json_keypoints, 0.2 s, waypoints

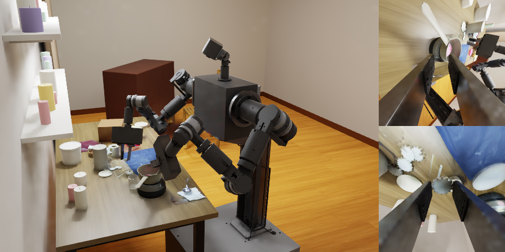R 497 -267 83, 24 30 -93, -76 65 1, 29. L 484 157 207, 0 -70 -72, 0 -72 70, 19. Base. Head -32 60. Camera 972 1347 861, -44 -83 -34, -88 47 0
{"right": {"points": [468.9, -302.2, 194.4, 516.1, -282.6, 83.0, 478.4, -250.8, 83.6]}, "left": {"points": [483.8, 240.5, 292.4, 483.6, 142.5, 220.3, 483.6, 170.7, 192.8]}, "base": [0.0, 0.0, 0.000], "head": [-0.550, 1.049]}

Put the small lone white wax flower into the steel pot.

{"right": {"points": [462.5, -250.7, 215.4, 504.5, -226.9, 104.1, 477.1, -203.7, 104.5]}, "left": {"points": [485.0, 240.3, 292.8, 484.0, 142.5, 220.5, 484.3, 171.4, 192.5]}, "base": [0.0, 0.0, 0.001], "head": [-0.548, 1.046]}
